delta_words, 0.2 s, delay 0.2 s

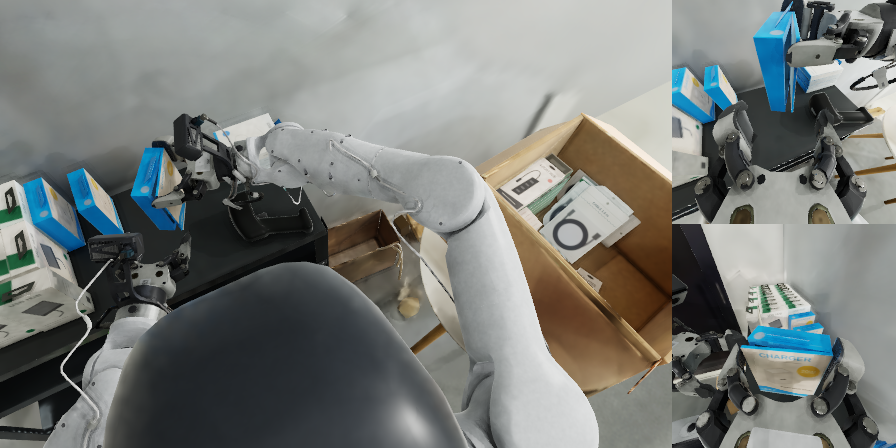R -325 626 425, -98 -2 -20, -20 0 98, 112. L -313 683 331, -9 21 97, 100 0 10, 85. Camera 1081, 0 88 47, 100 0 0

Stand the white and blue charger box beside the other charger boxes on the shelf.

R left 5 up 2 near 1 tipaway 0 close 11 L right 0 open 1
